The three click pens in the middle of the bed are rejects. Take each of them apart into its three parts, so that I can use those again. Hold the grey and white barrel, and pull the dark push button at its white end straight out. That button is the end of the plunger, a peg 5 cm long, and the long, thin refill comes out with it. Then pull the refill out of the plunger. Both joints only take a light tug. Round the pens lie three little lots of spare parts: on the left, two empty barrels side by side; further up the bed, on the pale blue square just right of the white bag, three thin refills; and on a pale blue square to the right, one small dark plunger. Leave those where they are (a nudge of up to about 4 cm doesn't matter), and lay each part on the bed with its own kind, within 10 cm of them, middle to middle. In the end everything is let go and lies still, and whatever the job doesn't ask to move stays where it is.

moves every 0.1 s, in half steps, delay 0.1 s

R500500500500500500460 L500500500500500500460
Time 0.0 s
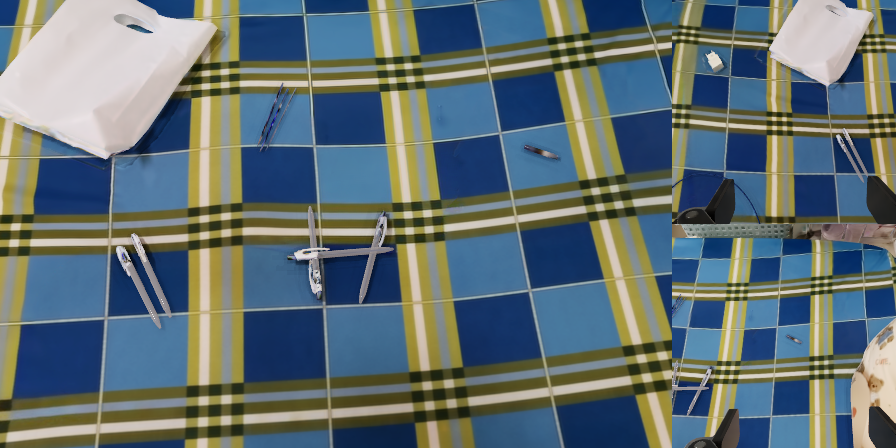C559 R581605349493586550599502511088 L401613330496589546599499512088

R500498500500500500460 L500498500500500500460
R500498500500500500460 L500498500500478489460
L500498500503456477490
R500498500500500500460 L500498500503420459460
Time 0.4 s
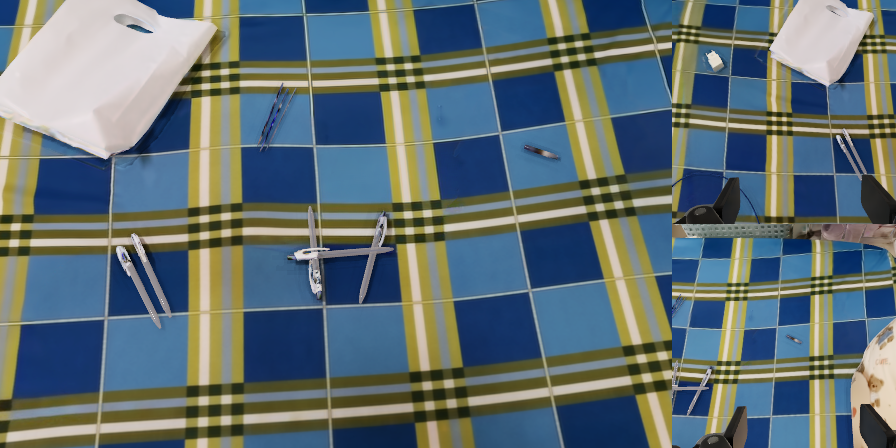C559 R581606349493586550599502511063 L401613330496589546599496516066

R500498500500500500462 L500500500506392445467
R500500500500500500476 L500500500506370434483
R500500500500500500477 L500500500506358428485
R500500500500500500482 L500500500508352424487
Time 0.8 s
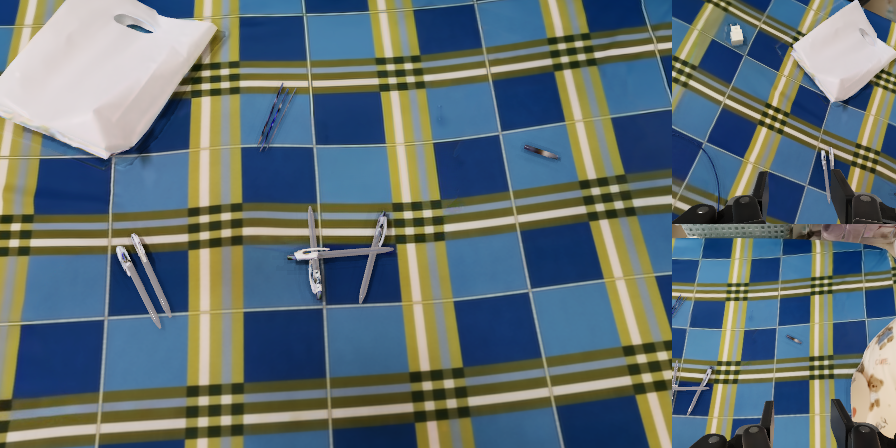C559 R581605349493586551599502511031 L401612330496589546578475557038

R500500500500500500494 L500500500506350422494
L500500500508362429500
L500500500506378437500
L500500500504412455500
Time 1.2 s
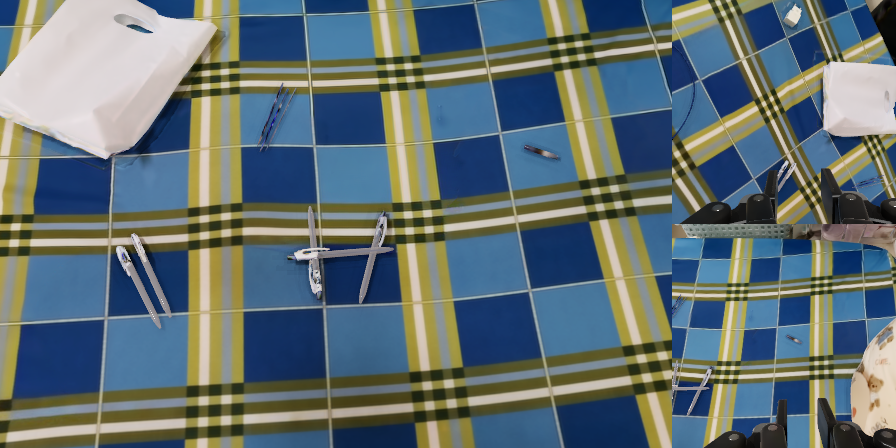C559 R581605349493586551599502511024 L401612330496589546522456587033

L500500500502444470500
L501500501502468484500
L501500501500484492500
L501498501500492497500
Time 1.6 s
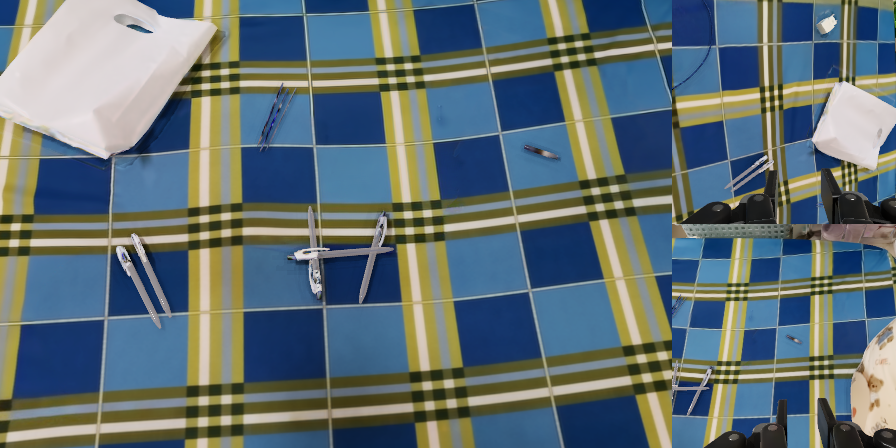C559 R581605349493586551599502511024 L401612330496589546496454589033

hold
L501502504499500499500
L507508519496502496500
L519518540495502491500
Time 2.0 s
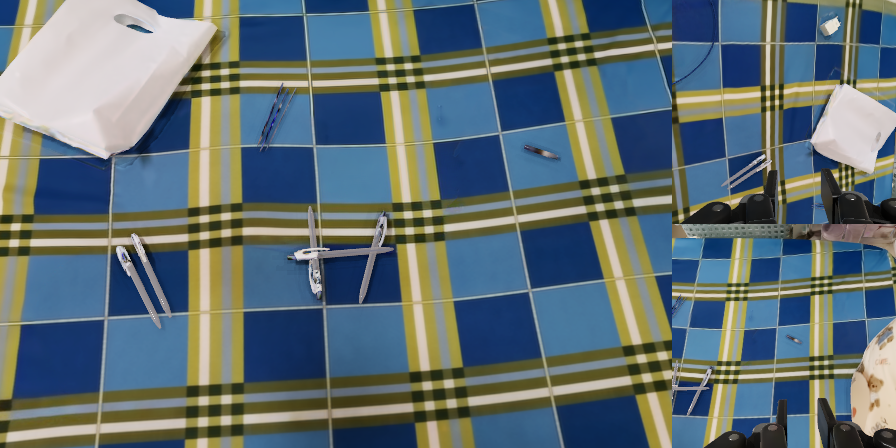C559 R581605349493586551599502511024 L401613331496589545494455589033

L535534566489502486500
L558552594485502481500
L589572620477502478500
L622596641471502478500
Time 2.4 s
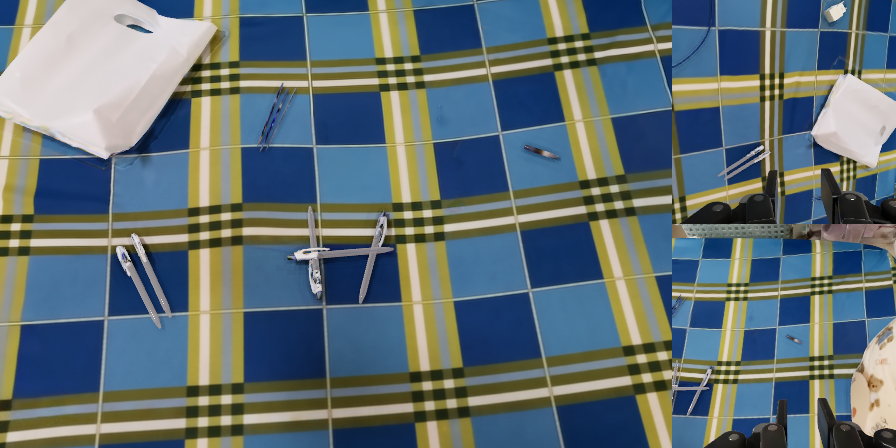C559 R581605349493586551599502511024 L406617339502591541491459591033

L661620656467502479500
L637600624472502485500
L671618625471500489500
L708638617469500493500
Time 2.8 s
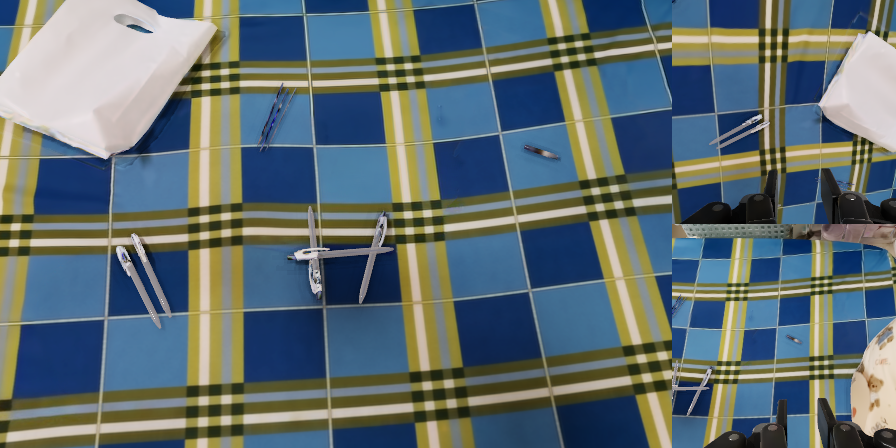C559 R581605349493586551599502511024 L422630356510595529488472595033

L673614590475500496500
L716638585472500499500
L664604557480500499500
L705632551477500502500
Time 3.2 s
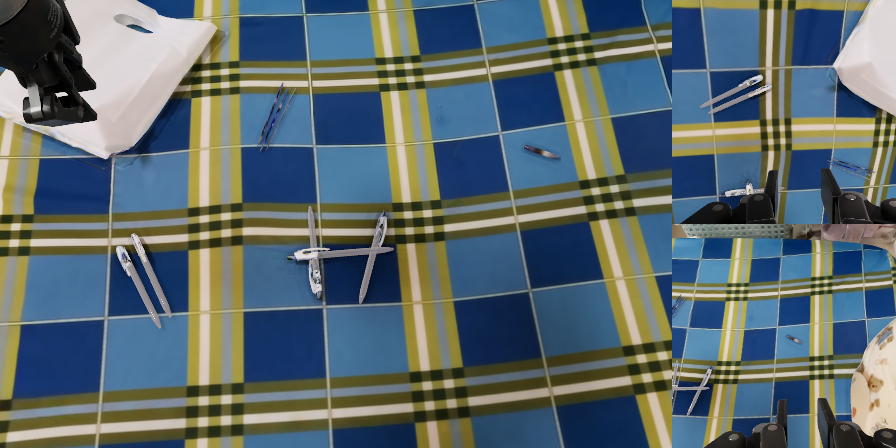C559 R581605349493586551599502511024 L445645368511598518487484598033

L744656536476500506500
L702630524481502507500
L732650506480502511500
L670612496487502510500
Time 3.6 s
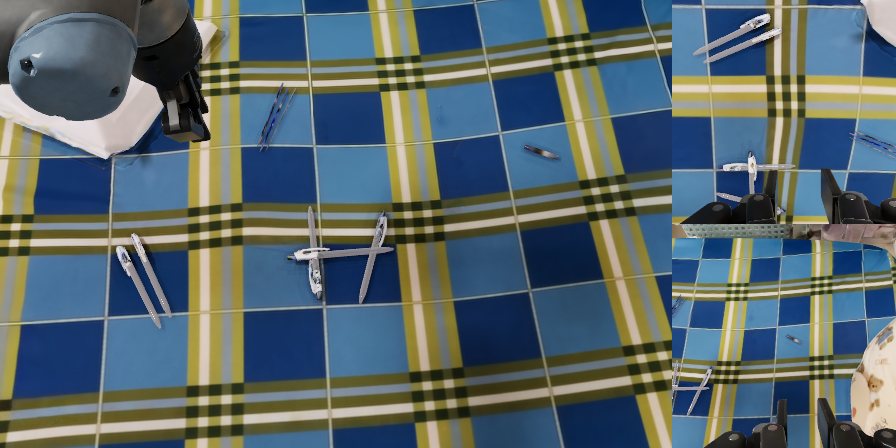C559 R581605349493586551599502511024 L468659372510599510487491599033

L692628481486502511500
L702636466487502512500
L706642453488502514500
L661612458491502511500
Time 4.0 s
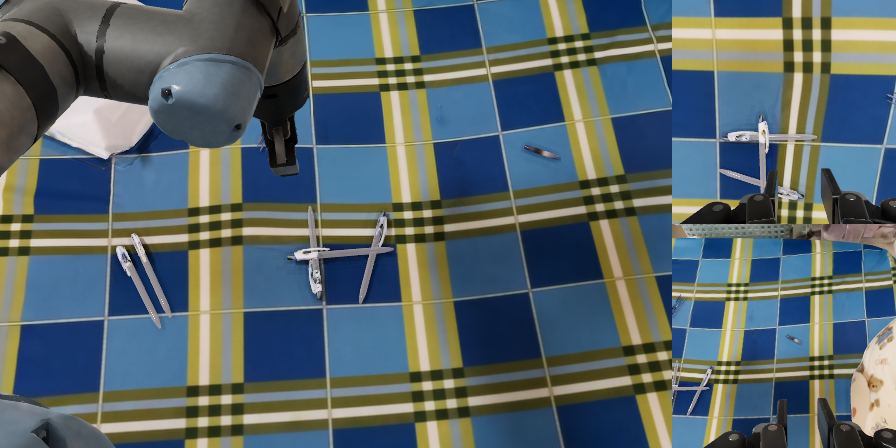C559 R581605349493586551599502511024 L494676370505600503487498599033

L638598457494500511500
L599572465496500507500
L566548476
L540530484
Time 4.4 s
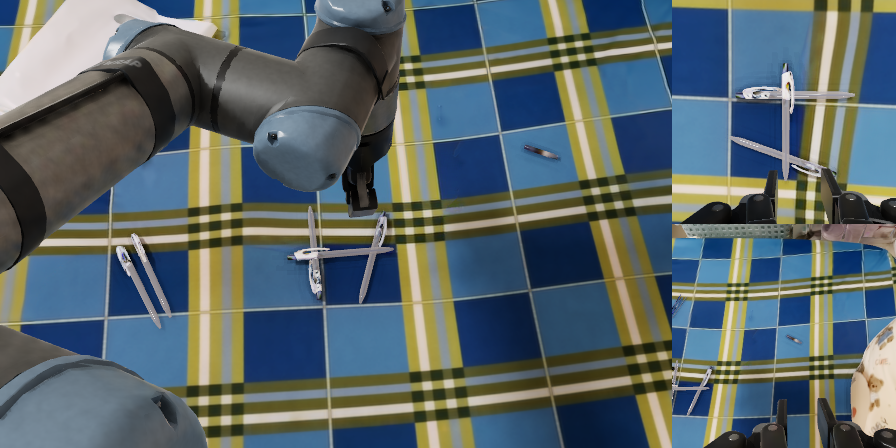C559 R581605349493586551599502511024 L510688365501600501487500599033

L520516492
L510508496
L504504499
hold
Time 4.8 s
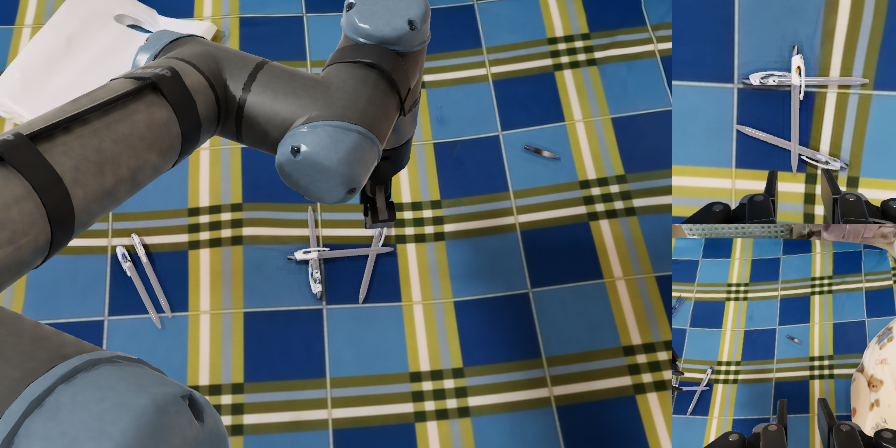C559 R581605349493586551599502511024 L513690364500600500486500599033

hold
hold
hold
L497506500
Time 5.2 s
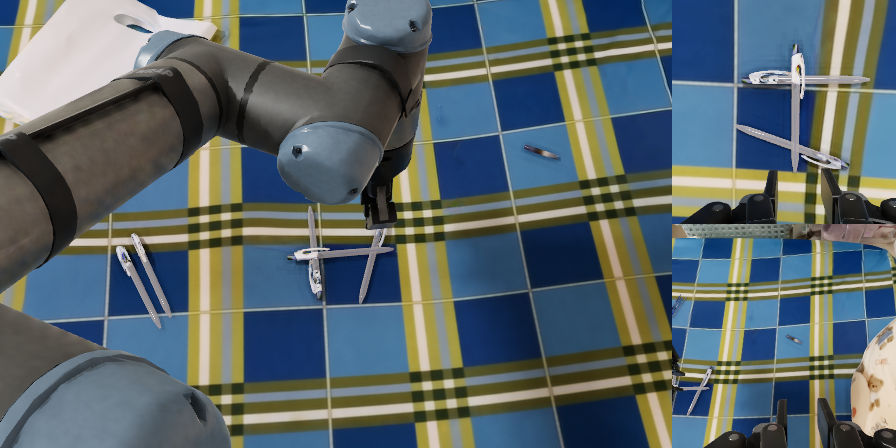C559 R581605349493586551599502511024 L513690364500600500487500599033

L494512500
L492522500
L487534498
L487540498
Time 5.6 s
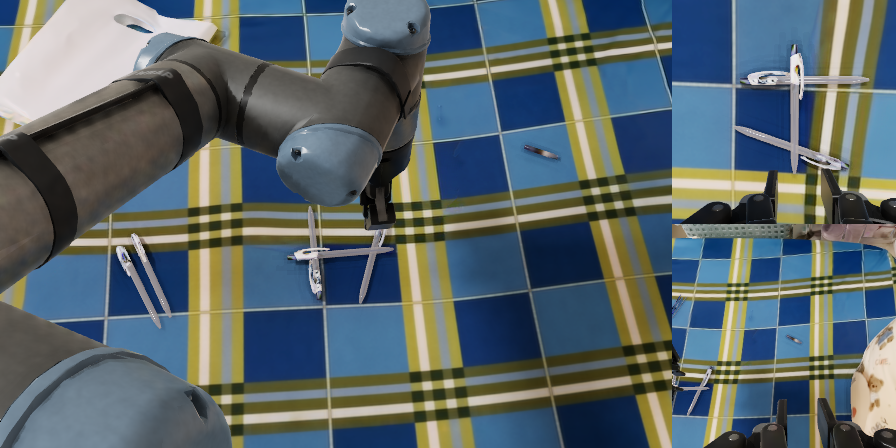C559 R581605349493586551599502511024 L512691364500600500488500599033

L487546498
L486548497
L486548497500502500500
L484548498
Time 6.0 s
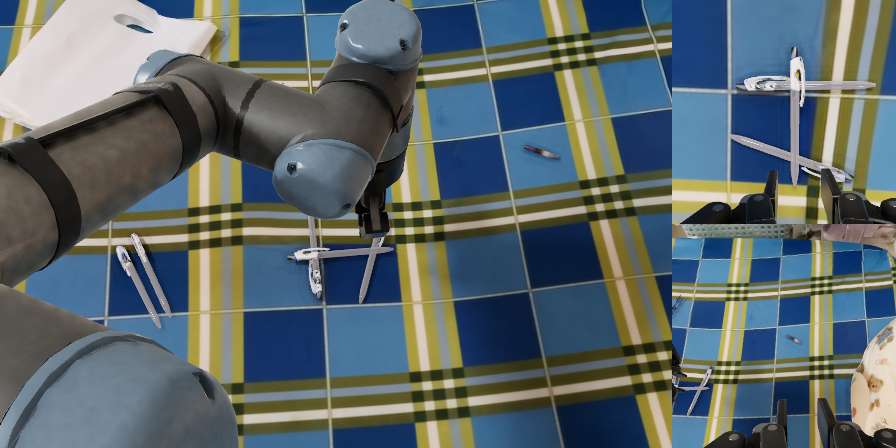C559 R581605349493586551599502511024 L511696364500600500488500599033

L484548498
L484550498
L484550498
L484550498
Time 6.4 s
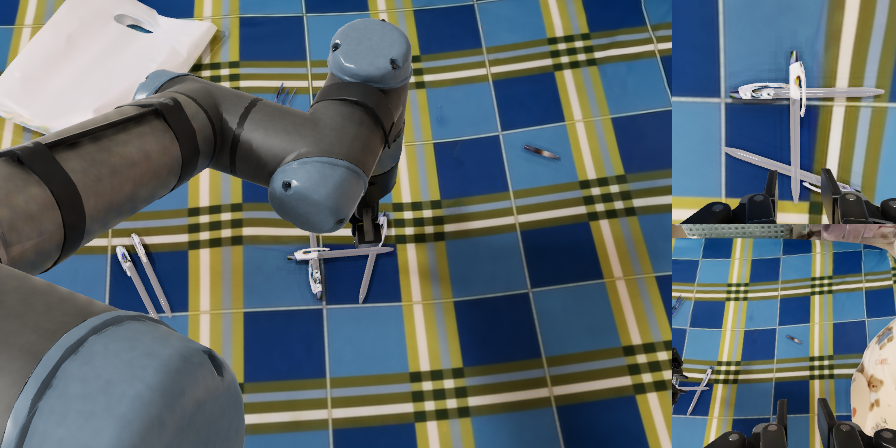C559 R581605349493586551599502511024 L509702364500600500489500599033

L486550497
L487550498
L490550498
L493538498
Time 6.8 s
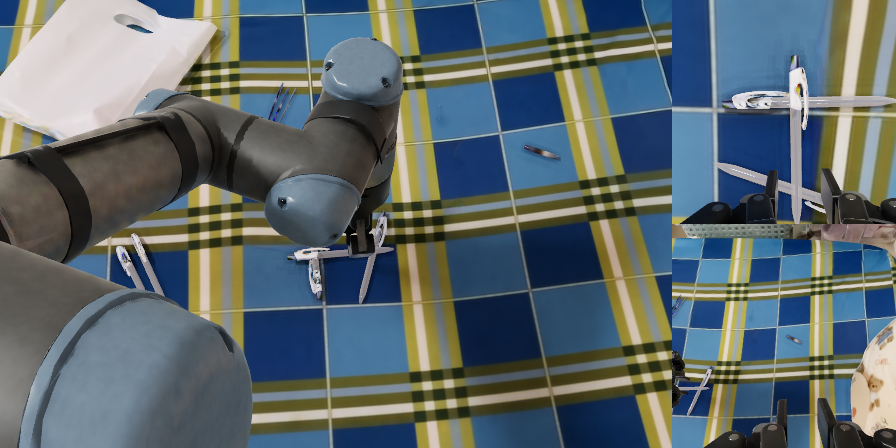C559 R581605349493586551599502511024 L508708364500600500489500599033

L496532498
L496528498
L497524497
L497522497
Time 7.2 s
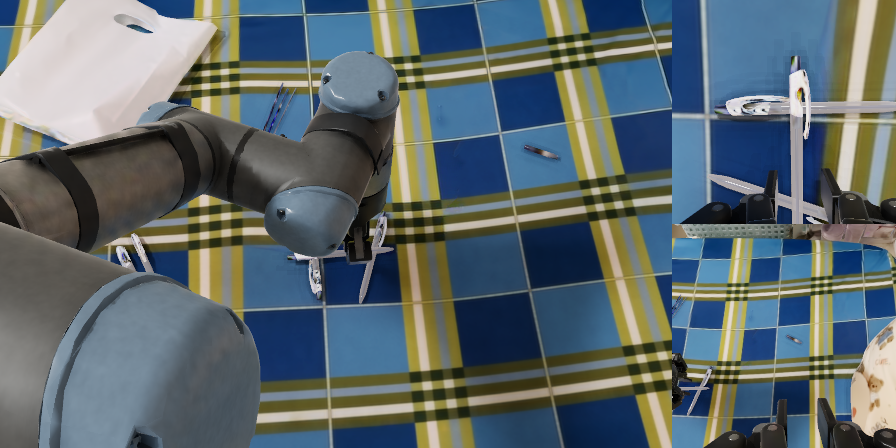C559 R581605349493586551599502511024 L507711364500600500489500599033

L499518499
L499516499
L499510499499500501468
L499506499499500501468
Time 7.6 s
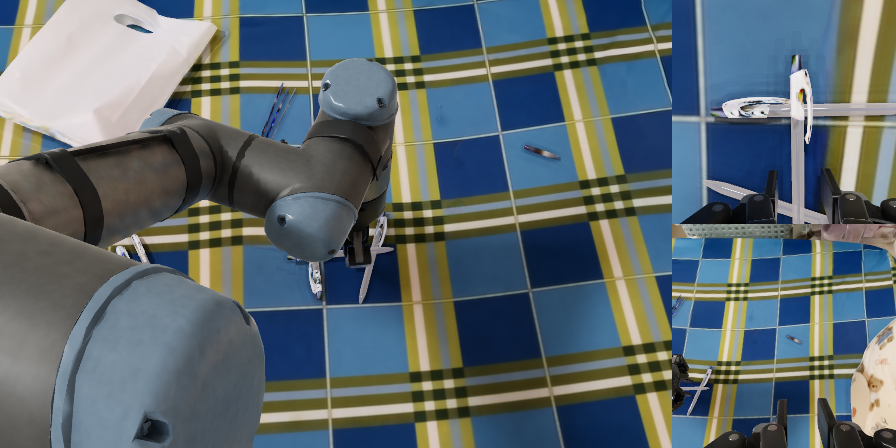C559 R581605349493586551599502511024 L507714364500600500489500599033

L499502499499500501468
hold
L499500499500498500475
L499500499500498500491
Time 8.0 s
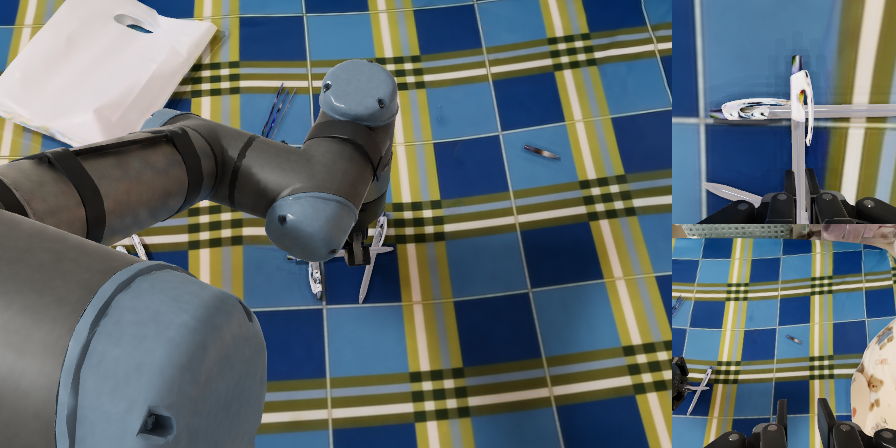C559 R581605349493586551599502511024 L507714364500600500489500599008

L499494499500498500493
L499488499500500500493
L499476499500500500493
L500464500
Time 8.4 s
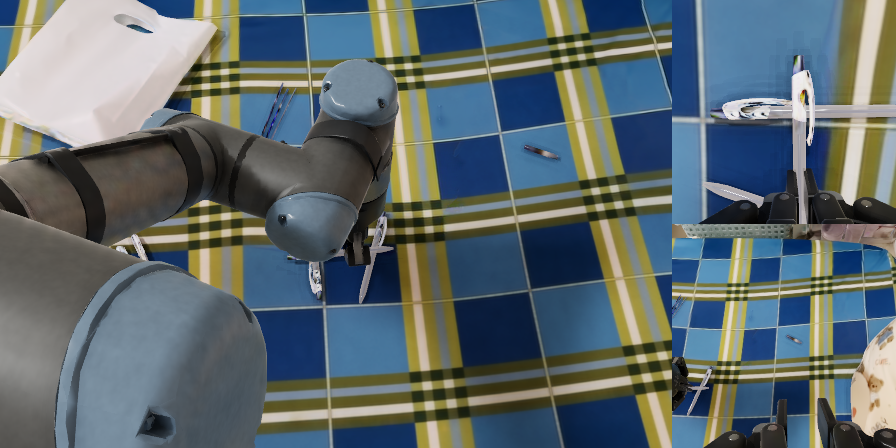C559 R581605349493586551599502511024 L507714364500600500488500599008

L500466500
L501460501
L501458501
L501464501
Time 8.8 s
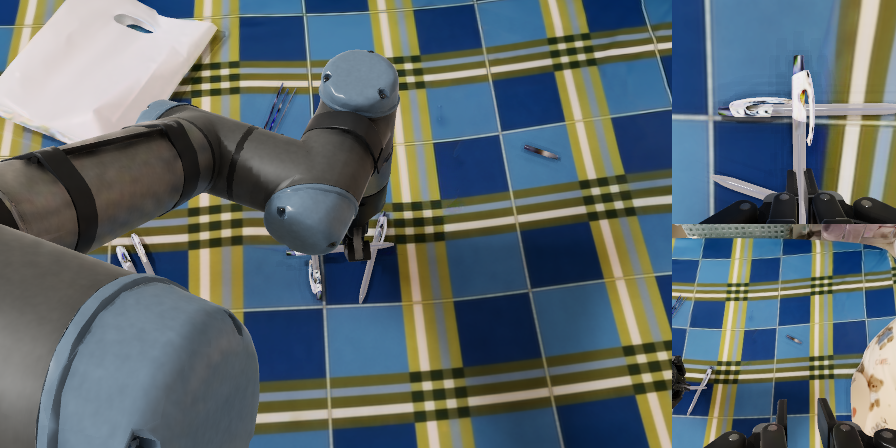C559 R581605349493586551599502511024 L507710364500600500489500599008

L500466500
L500470500
L500476500500524500493
L500482500500550500493
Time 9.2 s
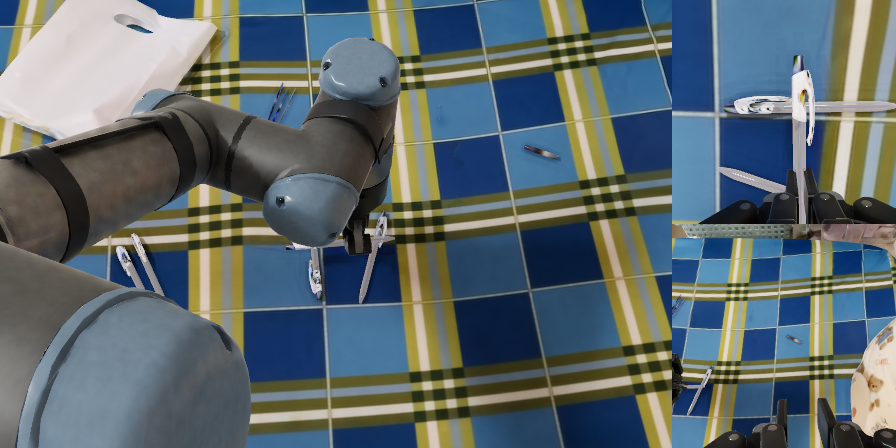C559 R581605349493586551599502511024 L507706364500600500489500599008

L500488503501588499493
L500492503501620499493
L500494503501644499493
L500496500501658499493
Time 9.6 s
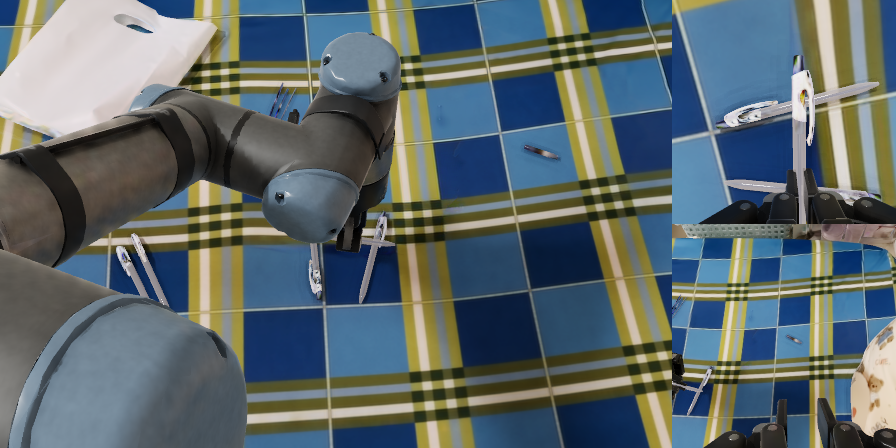C559 R581605349493586551599502511024 L507705364500600500527500596008

L500496500500666500493
L500498500500670500493
L500498500500670500493
L500498500500672500493
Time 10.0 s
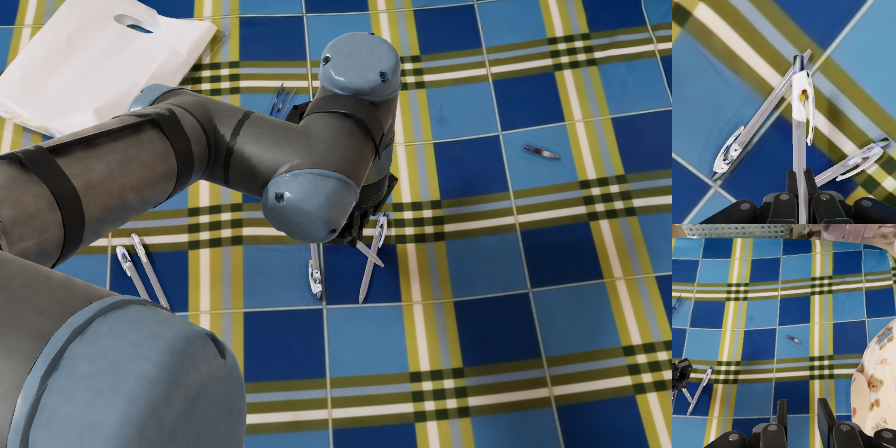C559 R581605349493586551599502511024 L507705364500600500582500557008

L500498500500656500493
L500498500500640500493
L500498500500600500493
L500498500500564500493
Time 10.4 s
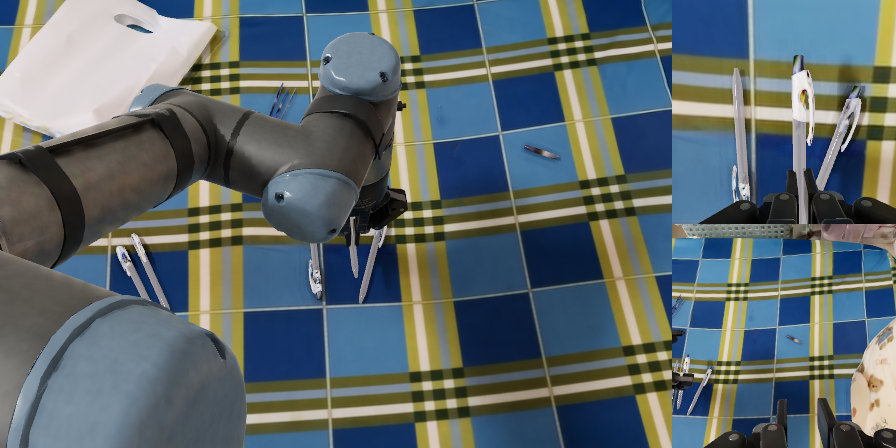C559 R581605349493586551599502511024 L507705364500600500600500497008

L500498500500536500493
L500498500500518500493
L500498500500508500493
hold
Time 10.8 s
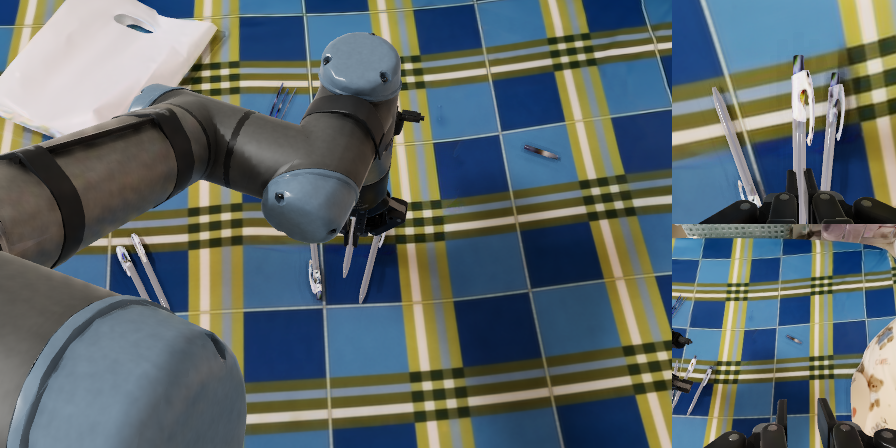C559 R581605349493586551599502511024 L507705364500600500598500482008

hold
hold
hold
L490500507500498497493
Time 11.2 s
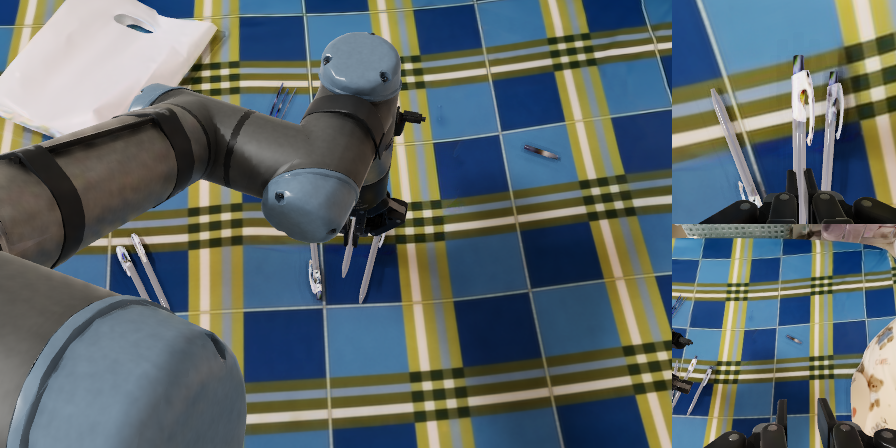C559 R581605349493586551599502511024 L507705364500600500598500481008

L458504520493498490493
L414510540485498478493
L364514560478498465493
L320514574476496451493
L288508582480494439493
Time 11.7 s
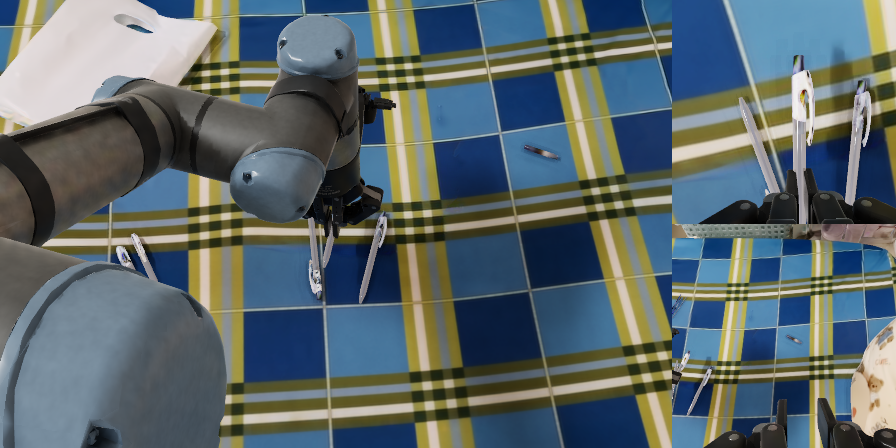C559 R581605349493586551599502511024 L496705369510599493598489482008

L271500584488492432493
L273490580498488431493
L293486566505488438493
L336486551508488451493
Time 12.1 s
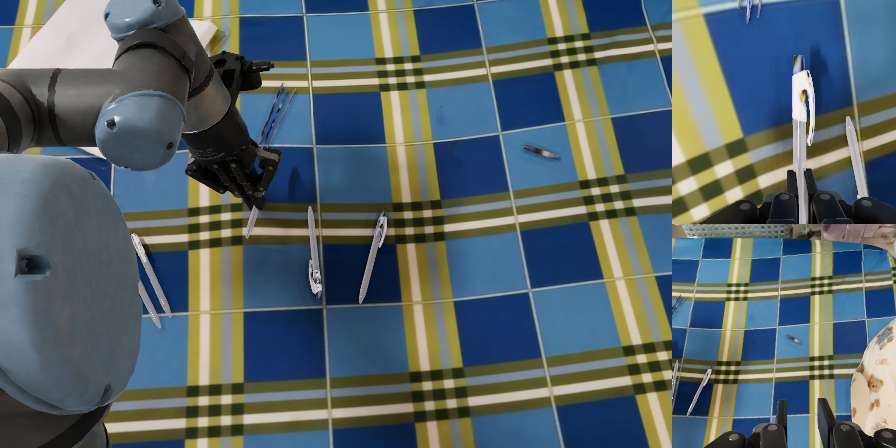C559 R581605349493586551599502511024 L473705378533594489593466486008

L389490531507490466493
L433496517503494480493
L466500508502496490493
L484502501
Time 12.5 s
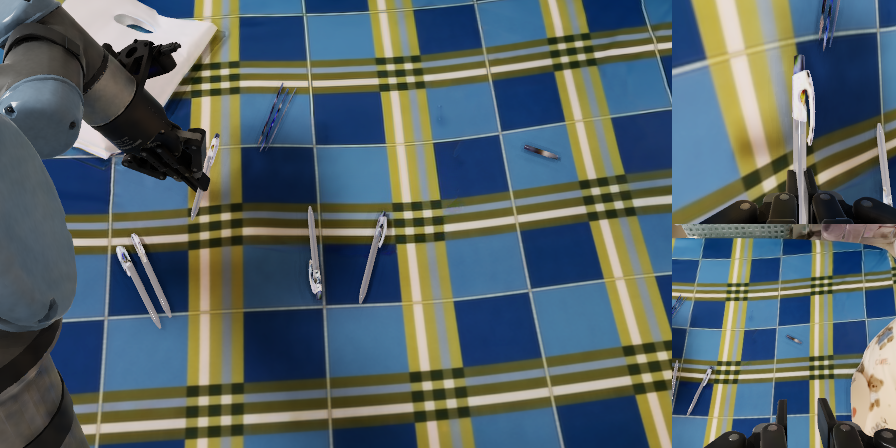C559 R581605349493586551599502511024 L456703383549587493586451488008

L493502501
L497504500
hold
L500504497
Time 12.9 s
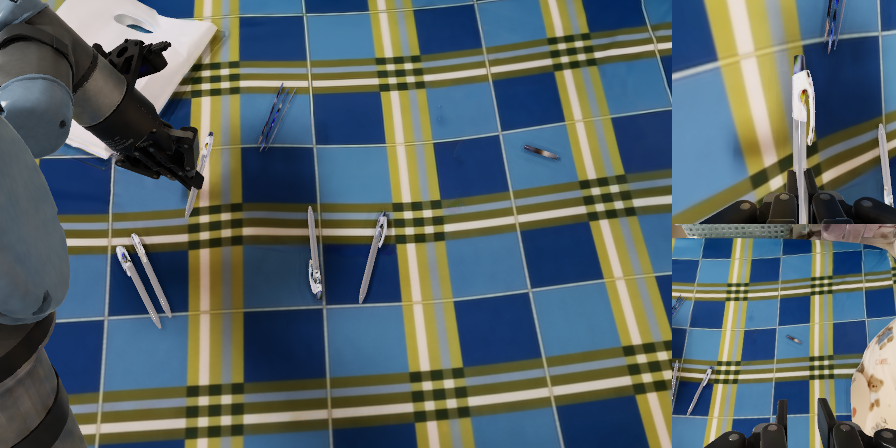C559 R581605349493586551599502511024 L455703383549587494586450489008

hold
hold
hold
hold
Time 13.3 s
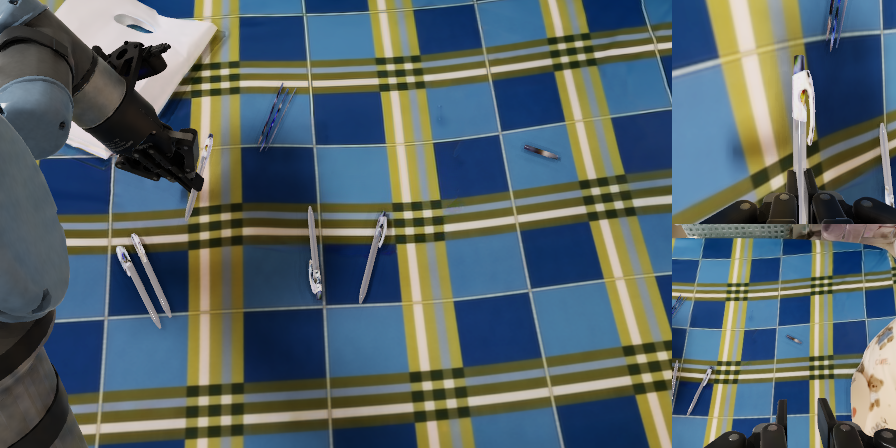C559 R581605349493586551599502511024 L455704383550587494586450489008

hold
R493502507
R471506527498500504500
R439512558495500510500
R397522595491500517500
R351536630487502524500
R307558660482502528500
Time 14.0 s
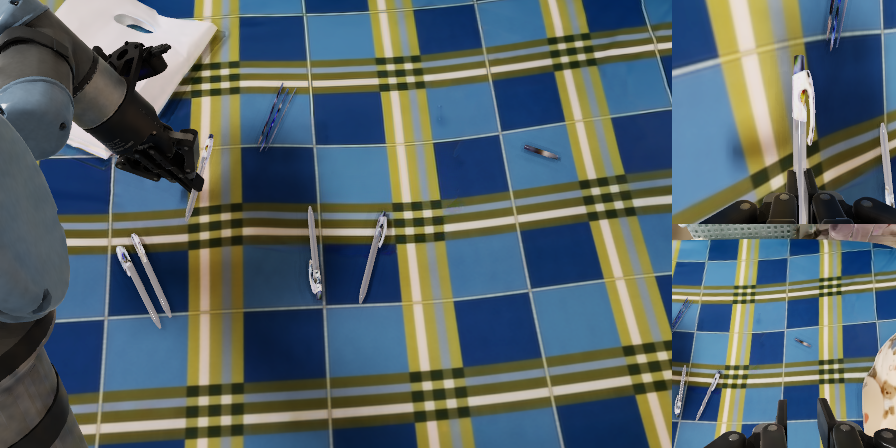C559 R573607357489587548599506511024 L455704383549587494586450489008

R339552633487502524500
R311574646484502526500
R281602655478502529500
R320588624482502525500
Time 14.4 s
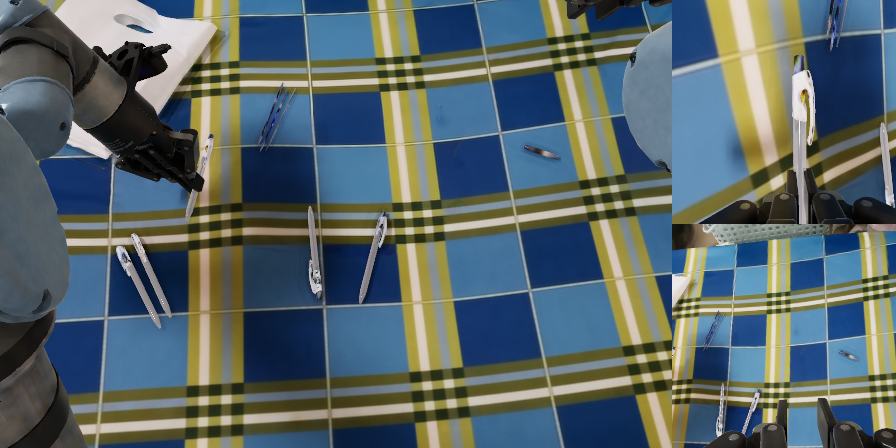C559 R551615375480588542598518509024 L455704383549587494586450489008

R285620634477502528500
R339594597484502521500
R302630608478502523500
R269668611474504525500
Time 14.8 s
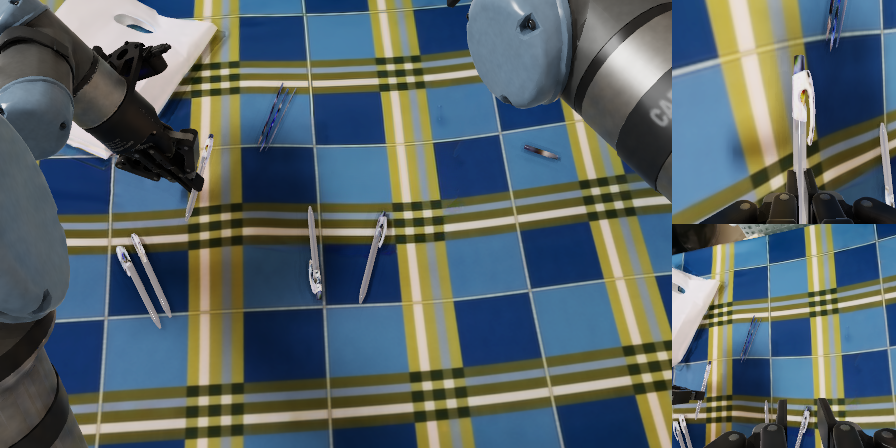C559 R528628389471589535596528506024 L455704383549587494586450489008

R309644590478502521500
R284680586472504523500
R343636558481502518500
R320670554477502519500
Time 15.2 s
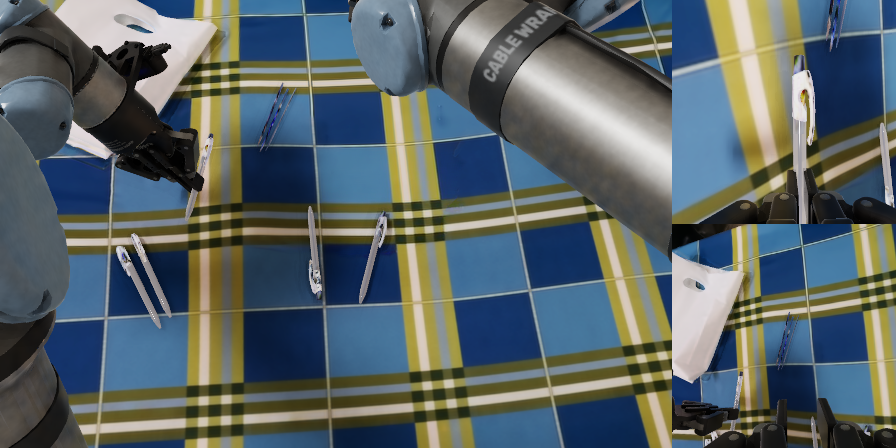C559 R504647401463589526593538502024 L455704383549587494586450489008

R306700546473504520500
R342666534477502516500
R335688524474504516500
R343692511474502516500
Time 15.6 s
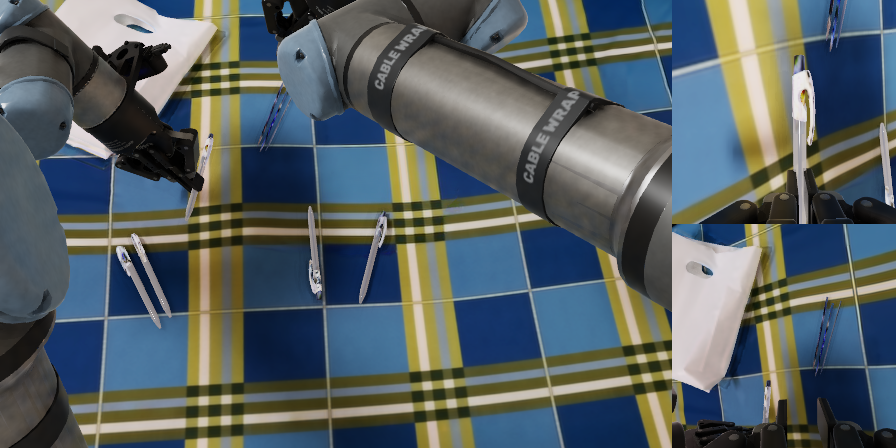C559 R483668406457589517590544497024 L455704383549587494586450489008

R351694503476502515500
R369678495477502514500
R401640492481502509500
R435594493487502507500
